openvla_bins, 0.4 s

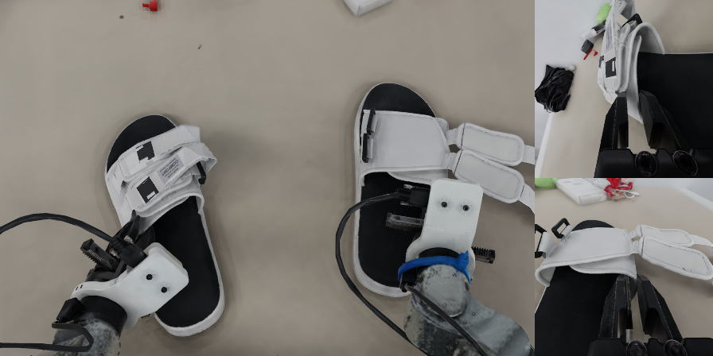R 193 20 690, 22 -63 74, 97 16 -16, 8. L -134 56 661, 19 -67 72, 61 65 44, 12. Camera 661, 0 -45 -89

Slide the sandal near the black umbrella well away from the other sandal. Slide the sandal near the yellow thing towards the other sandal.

100 153 115 127 132 134 0 85 137 124 129 139 149 0
